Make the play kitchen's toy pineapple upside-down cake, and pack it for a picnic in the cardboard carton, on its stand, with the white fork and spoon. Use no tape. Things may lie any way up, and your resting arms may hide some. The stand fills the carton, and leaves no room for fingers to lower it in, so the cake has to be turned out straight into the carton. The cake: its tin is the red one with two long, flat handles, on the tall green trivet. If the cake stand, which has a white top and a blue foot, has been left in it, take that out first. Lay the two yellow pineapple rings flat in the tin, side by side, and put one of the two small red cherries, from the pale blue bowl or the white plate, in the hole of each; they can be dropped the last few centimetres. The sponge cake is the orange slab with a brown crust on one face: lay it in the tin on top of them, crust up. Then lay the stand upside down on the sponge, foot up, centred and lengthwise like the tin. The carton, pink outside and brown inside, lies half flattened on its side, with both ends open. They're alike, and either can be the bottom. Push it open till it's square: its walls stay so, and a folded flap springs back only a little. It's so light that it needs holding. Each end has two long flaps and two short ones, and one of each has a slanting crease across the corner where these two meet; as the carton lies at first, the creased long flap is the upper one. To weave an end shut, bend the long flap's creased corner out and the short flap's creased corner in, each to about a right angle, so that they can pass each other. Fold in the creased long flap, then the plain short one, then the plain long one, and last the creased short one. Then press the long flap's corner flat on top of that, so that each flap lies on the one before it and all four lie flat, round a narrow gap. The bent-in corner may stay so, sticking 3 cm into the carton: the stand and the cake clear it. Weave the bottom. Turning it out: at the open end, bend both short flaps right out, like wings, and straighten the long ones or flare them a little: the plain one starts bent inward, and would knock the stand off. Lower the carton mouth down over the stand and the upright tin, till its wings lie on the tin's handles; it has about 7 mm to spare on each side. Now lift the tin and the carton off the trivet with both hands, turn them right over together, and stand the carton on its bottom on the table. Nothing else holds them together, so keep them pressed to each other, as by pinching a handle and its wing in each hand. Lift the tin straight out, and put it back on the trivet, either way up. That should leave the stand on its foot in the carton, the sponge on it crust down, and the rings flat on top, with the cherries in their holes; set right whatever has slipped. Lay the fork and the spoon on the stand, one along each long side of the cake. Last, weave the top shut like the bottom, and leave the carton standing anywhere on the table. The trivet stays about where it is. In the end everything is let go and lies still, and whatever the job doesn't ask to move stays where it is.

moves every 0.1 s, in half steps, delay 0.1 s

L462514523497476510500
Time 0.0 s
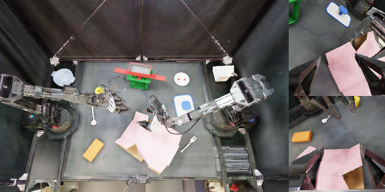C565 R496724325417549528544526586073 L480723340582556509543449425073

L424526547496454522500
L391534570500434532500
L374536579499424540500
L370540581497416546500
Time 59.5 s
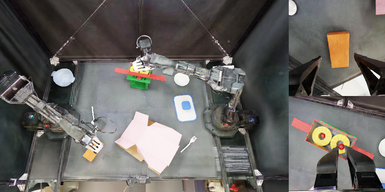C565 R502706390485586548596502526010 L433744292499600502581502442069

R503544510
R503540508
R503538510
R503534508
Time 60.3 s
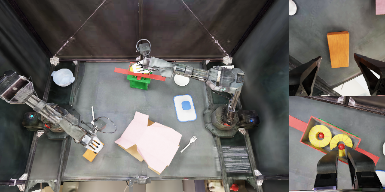C565 R502713390485586548596502526010 L433744292499600502581502442069

R506526506
R508520507
R507518509
R507516509
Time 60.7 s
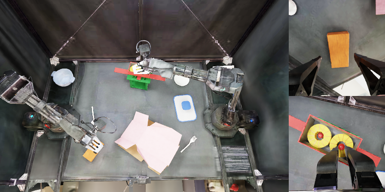C565 R502715390485586548596502526010 L433744292499600502581502442069

R505516508
R505514508
R505512508
R505512508
R505512508
R505512508
R506510506
R504508502
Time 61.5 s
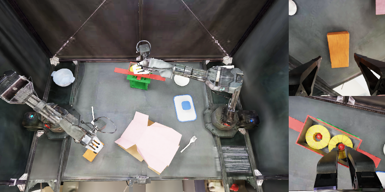C565 R502716391486586548597501526010 L433744292499600502581502442069

R502506500
R500504500
R500504500
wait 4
R498500498 L502518498500498500500
R496500496 L502536494
R496498496 L502550496500496502500
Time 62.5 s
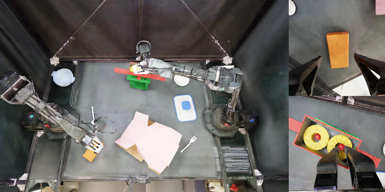C565 R503717391487587548597500525010 L434745292499600502581502442069

R496496498 L498556496
R496494498 L496552498
R496494498 L496546500
R494494496 L496534500
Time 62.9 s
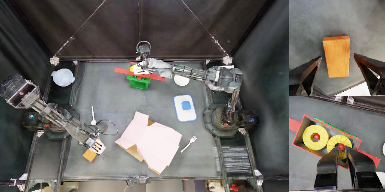C565 R503717391488587548597500525010 L434754291498600502582502443069

R494494498 L494524502
R494496498 L494514502
R496498496 L494508502
R496498496500498502516 L494504502500498502460
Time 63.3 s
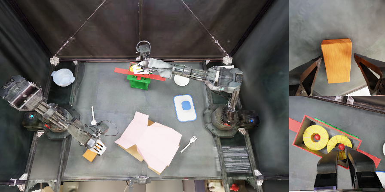C565 R503717391488587548597500525010 L434757291498600502582502443069

R496498496500498502516 L494504502500498502460
R496496496500498502512 L494504502500498500460
R498496496 L494504502502498500460
R498496496 L496504502502498500460
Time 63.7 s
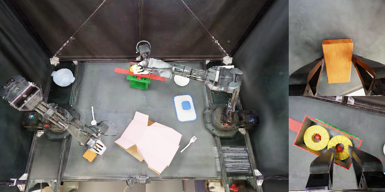C565 R502717391487587548597500525025 L434757291498600501582502443054

R498498496 L494504502502500502460
R498496496 L494504502
R498498496 L496502502
R500498496 L496502502
R500478498 L494484504
R500458498 L496466502
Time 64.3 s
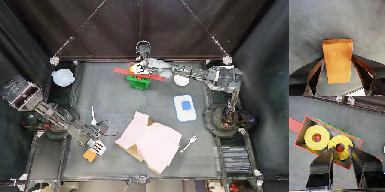C565 R502717391487587548597500525025 L434757291498600502582503443054

R501426490497506510507 L500440500494494502490
R503404482493514518507 L508420499490488501490
R507404460481532539518 L516426505473470506490
R512418443470548556515 L523442510459452513490
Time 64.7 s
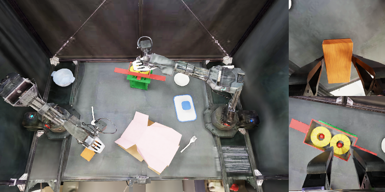C565 R503706389485588546598507519034 L433748291495600499585503448054

R515428431461558563521 L535450513445440512490
R517440427455558563514 L541452511439436510490
R519446427450558558521 L545450511436436503490
R519448427446558556515 L541452511436436501490
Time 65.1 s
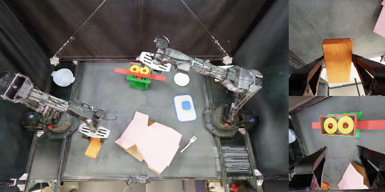C565 R505693377465587534587544477061 L439739293495594466598498479054

R519450427442558552508 L547448513434436495490
R519452429438558550500 L553444516434436491490
R517452429434556547500 L563440521433436485490
R515454429431552545500 L570436525433438479490
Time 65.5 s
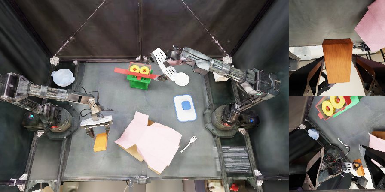C565 R508682365446582520551551431072 L449730296517573434598494519054

R515454427427550541500 L580430536436438473490
R516456425423548536500 L585426544438436469490
R509466430430540529500 L594422559442436466490
R503474436436534525500 L599422571445434462490
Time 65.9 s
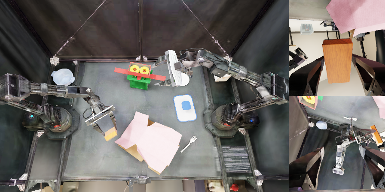C565 R512671353429570507512522403072 L463718303554540426583491555054

R491500459459518513500 L602420592451432458490
R482516479480508505500 L601420604457430457490
R478524492490502499500 L595422621465428457490
R482524495494500498500 L591424633469424458490
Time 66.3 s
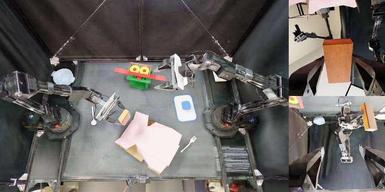C565 R512667348423563501499501400072 L481704318586505449551492585054

R488524497496500496500 L580426634477426460490
R490522497496500494500 L571430632481428462490
R490522497496498494500 L555448594488450475490
R490520495496498496500 L542460555491470483490
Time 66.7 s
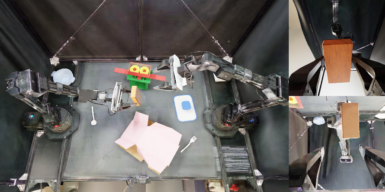C565 R511668347422563501499500400072 L495694341598481490510496599054

R492518499 L528474522495488490490
R492518499 L520480507498496494490
R492518499 L510484503
R492518499 L506486502
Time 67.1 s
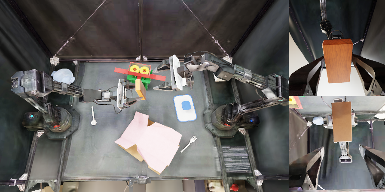C565 R511668347422563501499500400072 L499691345597478499501498600054

R492518499 L504488500
R492518499 L504486500
R492520499 L502486500
R492518499 L502486500
R492518499 L502486500
R492518499 L502486500
R492518499 L502486500
R492518499 L502488498
R494516500 L500490500
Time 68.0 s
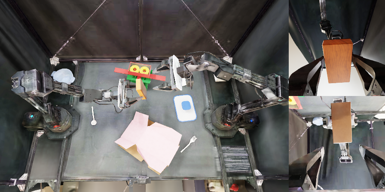C565 R510669347423563500499499400072 L500691346597477499501498600054

R494512500 L500492498
R494512500 L500492500
R494512500 L500492500
R494512500 L500494500
R494512500 L500494500
R494512500 L500494500
R494512500 L498496500
R494514500 L498496500
R494512500 L500494500
R494512500 L500494500
R494512500 L498496500
R496508500 L498496500
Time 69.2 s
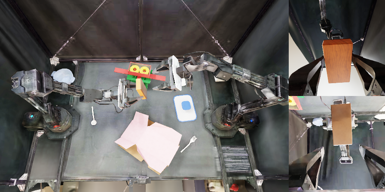C565 R510670347423564500499499400072 L500690346597476499501498600054

R498506500 L498496500
L498496500
L498496500
R490514495
R481526491 L498496500
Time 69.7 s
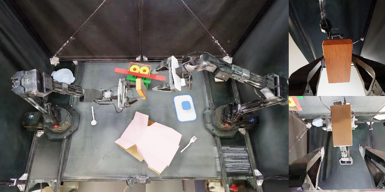C565 R509670347423564500499499400072 L500690346597476499501498600054

R471534484502498502500
R469534484
R479524490
R480520495
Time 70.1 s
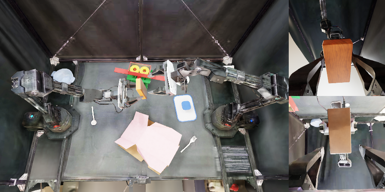C565 R505676345423564500501500400072 L500690346597476499501498600054

R480520499
R478518496
R488512497
R490510497
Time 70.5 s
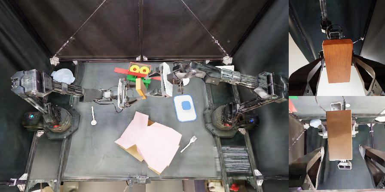C565 R502679345423564500500500400072 L500690346597476499501498600054

R488510497
R486512497
R488510497
R490506497
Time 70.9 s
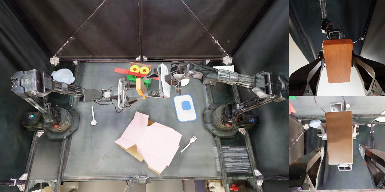C565 R500681345423564500500500400072 L500690346597476499501498600054

R490506497
R494504498
R496500498
R498498498500500500460
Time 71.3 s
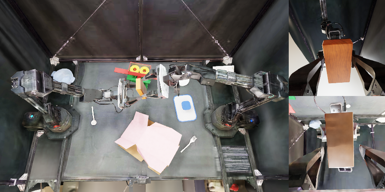C565 R498682345423564500500500400072 L500690346597476499501498600054

R500498498498500500460
R500496498498500502460
R500496496498500500460
R500496496498500500460
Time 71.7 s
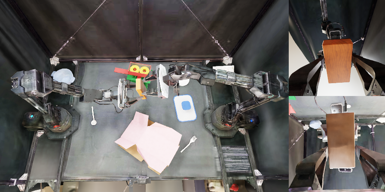C565 R498682345423564500500500400054 L500690345597476499501498600054

R500496496498500500460
R498496496
R498496496
R500494496
R500496496
R498496496
R498496496
R500494496
R500496496
R500496496
R500496496
R500496496
R500496496
R498496496
R498496496
R498494498
R498494496
R500496496
R500496496
R498496498
R498494498
R500496496
R500496498
R498494498
R500494498
R500496496
R500496496
R500496496
R500496496500500502514
R500496496498500502509
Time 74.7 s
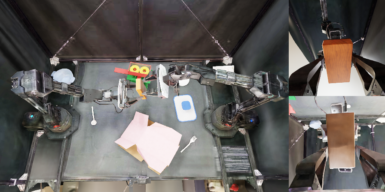C565 R498682345423564500500500400054 L500690345597476499501498600054

R498496496500500502507
hold
hold
hold
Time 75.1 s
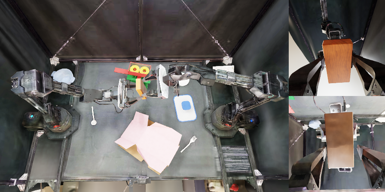C565 R498682345423564499501500400063 L500690345597476499501498600054

R498498502
hold
R494500500
R490502501
R490500501
R492498501
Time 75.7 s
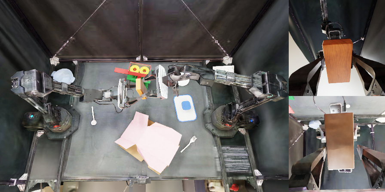C565 R497683345423564500500500400063 L500690345597476499501498600054

R496494502500500500460
R496492502500500502460
R496492500500500502460
R496492500500500502460
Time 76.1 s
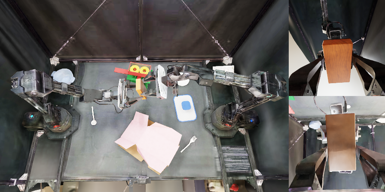C565 R497683345423564500500500400054 L500689345597476498501498600054

R498492500500500502460
R496492500
R498492500
R496492500
R498492500
R498492500
R496492500
R496492500
R498492500
R496492500
R496492500
R498492500
R496492500
R498492500
R498492500
R496492500
R496492500
R496492500
R498492500
R498492500
R496492500
R496492500
R498492500
R498492500
R498492500
R496492500
R496492500
R498492500
R496492500 L500500500500498500519
R496492500 L500500500500500500519
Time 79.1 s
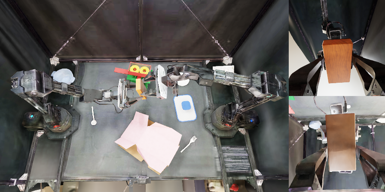C565 R497683345423564500500500400054 L500689345597476498501498600055

R498494500 L502502500498500500516
R498494498 L501502492
R498496500 L503502486
R498496500 L503500486
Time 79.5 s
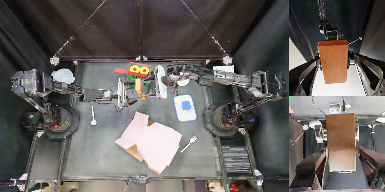C565 R497683345423564500500500400054 L500689347597475501499499600072

R498494500 L503502486
R498494500 L501502486
R500496498 L499502486
R500496502502498500490 L471510486
R500496502504498500490 L445516484
R505502514524482496490 L429522481516504503500
R510506527543468493490 L426530477529506508500
R515510543557458488490 L442540470559508516494
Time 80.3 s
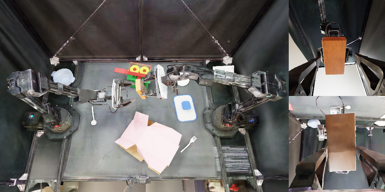C565 R497683345424565499508509401054 L491693347597477500499494600072

R518514555563454487490 L461550461581512522494
R518514557565450485490 L473558456592516525492
R520516560563448485490 L477562456595520523495
R520514558563446485490 L477562456597524521493
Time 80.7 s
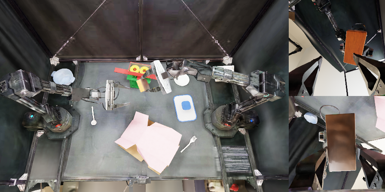C565 R500686351429571503540543419054 L484702342599492488506449586064

R522516558561446482490 L477562456597526519495
R520514556559444482490 L477560458597530515500
R522514558560442480490 L477560458597534511500
R522514558558440480490 L479558462598540509500
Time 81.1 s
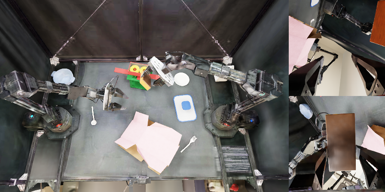C565 R503689359435576505569561461054 L480713337596513476523411541059

R522512560558438480490 L481554464596542507500
R522512558554436480490 L482550469594546503500
R522514558552436480490 L484546469594550499500
R522512558550436480490 L486544469592554497500
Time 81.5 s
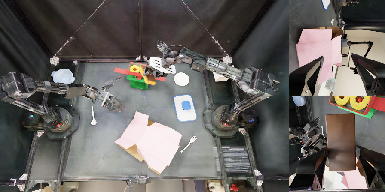C565 R506693367442581507581557515054 L475723332588534467528406480059

R522512558548434479490 L484546467590558497500
R524510558546432479490 L487544465589562494500
R524512558544430479490 L486544469587564494500
R524510558541430481490 L486542471585568492500
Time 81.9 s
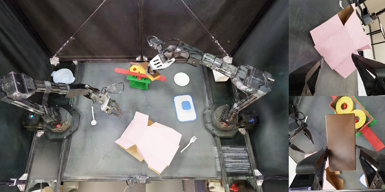C565 R510696376449586508569535564054 L472732329577551462511431429059

R524510556540430481490 L486544471583570492500
R522510554535436483490 L486542473579572490500
R520512550531440484490 L486544471577574490500
R515516535521462491490 L492542475565566491500
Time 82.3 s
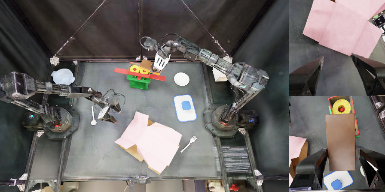C565 R513700384456590508535509593054 L468740325565566462473473408059

R512518523510482497490 L498540478553558492500
R509516515504496498490 L505534482532536494500
R509514509 L511532485516518497500
R508508505 L513526487508508501500
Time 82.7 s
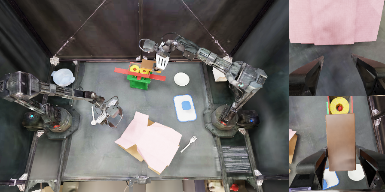C565 R514702388458590508522501597054 L467747323557574463447499415059

R508504505 L513520487504506500500
R508502505 L511510489502506498500
R508502505 L509504491
R508502505 L507500492
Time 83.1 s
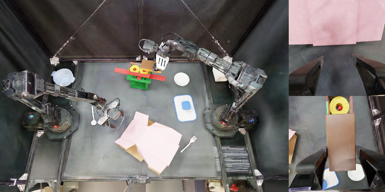C565 R514702388458590509523501597054 L468750322556574464446500416059

R508502505 L505500492
R508502505 L505498490504506498500
R508500505 L505498492
R506498504 L505498492
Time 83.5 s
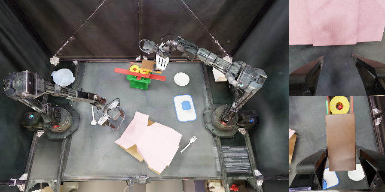C565 R514703388458591508522501597054 L468750322556574464446500416059

R504498504 L505498490
R502496502 L505498490
R502496502 L505498490
R502496502 L505498492
R502496502 L505498492
R502496502 L505498492
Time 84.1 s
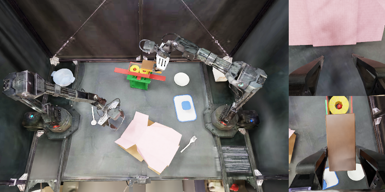C565 R514703388458591508523501597054 L468750322556574464446500416059

R502494502 L504498494
R502496502 L504498494
L502500496
L502500496
L502500496
L504498496
L502500496
L502500496
L502500496
L502500496
L502500496
L502500496
hold
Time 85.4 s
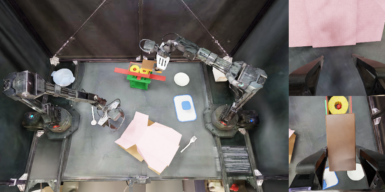C565 R515703388458590509523501597054 L469750322556574464444501417059

hold
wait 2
R482506505
R461508509
R441514514
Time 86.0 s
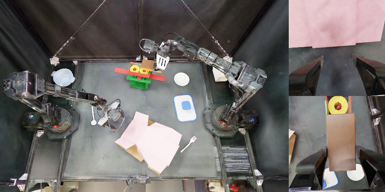C565 R514703389458590509523501597054 L469750321556574463444501417059

R435516511
R448514504
R454512501
R458510501
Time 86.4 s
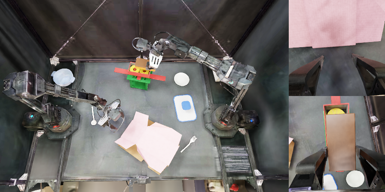C565 R505705392458590509523501597054 L469750321556574463444501417059

R458512499498498500490
R464510497
R474508496
R480510495
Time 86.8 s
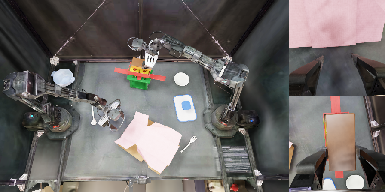C565 R500706394458590509522501597054 L469750321556574463444501417059

R482514493
R482514493
R485516491
R489518491
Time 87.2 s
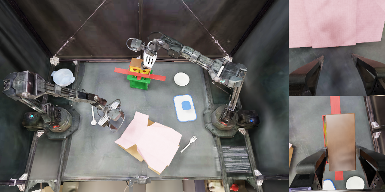C565 R499707394458591509522501597054 L469750321556574463444501417059

R489518489
R491518489
R493514489
R495514488
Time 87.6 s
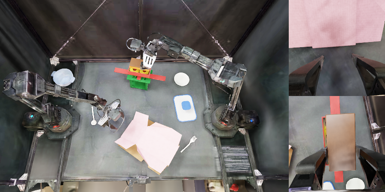C565 R499708394457590509523501597054 L469750321556574463444501417059

R495514488
R493512489
R493510489
R493510489
R493510489
R493510489
R493510489
R495508490
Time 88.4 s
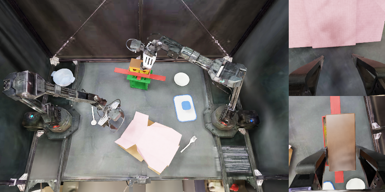C565 R498709394458590509522501597054 L469750321556574463444501417059

R497504492
R500504498
hold
hold
